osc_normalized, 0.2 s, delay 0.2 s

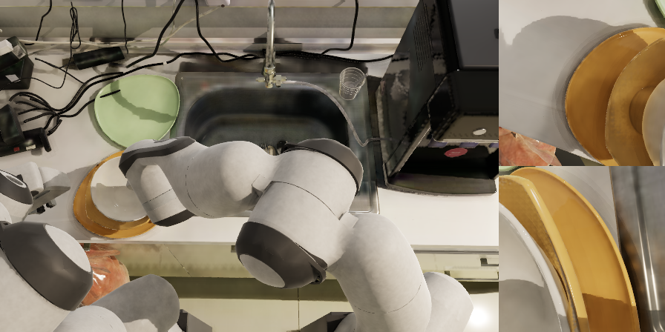R 334 253 263, 8 58 -81, -11 -80 -59, 12. L 271 482 372, 13 -24 -96, 42 -86 27, 17. Camera -27 3 1343, 38 2 -92, 2 -100 -1

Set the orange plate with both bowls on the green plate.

[0.004, 0.013, 0.169, 0.000, 0.000, 0.000, 1.00, 0.002, 0.002, -0.003, 0.000, 0.000, 0.000, 0.36]
